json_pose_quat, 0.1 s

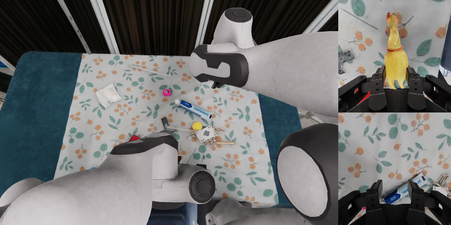R 516 -148 153, 0 0 -100, -80 -61 1, 45. L 145 -15 65, 14 19 -97, -99 0 -14, 34. Camera 88 7 851, 36 1 -93, 7 -100 2
{"right": {"position": [0.516, -0.148, 0.153], "rotation": [0.003, 0.896, -0.444, -0.001], "gripper": 0.045}, "left": {"position": [0.145, -0.015, 0.065], "rotation": [0.118, -0.707, 0.697, 0.018], "gripper": 0.034}}

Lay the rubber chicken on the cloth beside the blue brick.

{"right": {"rotation": [0.002, 0.896, -0.445, -0.001]}, "left": {"position": [0.124, -0.005, 0.048], "rotation": [0.122, -0.727, 0.675, 0.006], "gripper": 0.000}}
